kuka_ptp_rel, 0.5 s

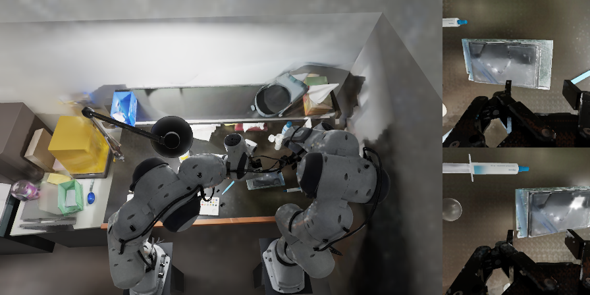R joints -67 1 50 -149 25 141 -45, 400 -374 104, -3 31 -95, -9 95 31, 71. L joints -74 23 23 -123 -44 154 -23, 381 -186 105, 3 -30 -95, -8 95 -30, 70. Camera -181 -16 1259, 53 -2 -85, -4 -100 0

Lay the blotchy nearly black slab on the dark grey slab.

END
